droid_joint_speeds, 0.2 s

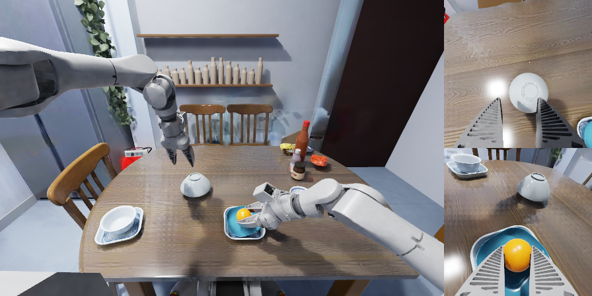R joints -82 -47 -21 -130 12 -53 35, 236 -56 47, 45 56 -70, 86 -47 18, 50. L joints -20 37 109 -70 -142 59 41, 406 192 179, 31 -5 -95, -17 -98 -1, 71. Base. Camera -243 24 593, 88 0 -47, 0 -100 0

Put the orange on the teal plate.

[-0.02, 0.00, -0.01, 0.03, -0.01, 0.05, -0.01, 0.63, 0.00, 0.00, 0.00, 0.00, 0.00, 0.00, 0.00, 0.40, 0.000, 0.000, 0.00]
